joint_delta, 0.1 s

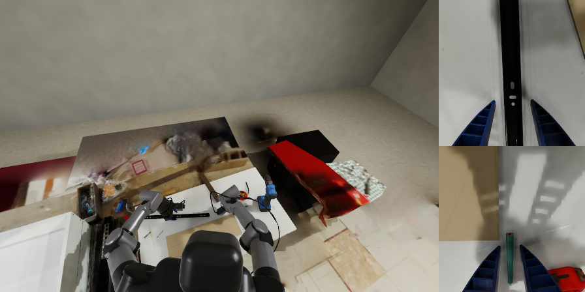R joints -69 -14 46 -38 144 -79 7, 508 -141 17, 15 -19 -97, 88 48 4, 25. L joints -40 46 -26 -66 -109 -78 -16, 432 254 20, 4 -34 -94, -99 -13 0, 45. Camera -51 -37 1229, 69 3 -73, 8 -100 3

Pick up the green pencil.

R498500509508497507500499 L492509469509524523499499
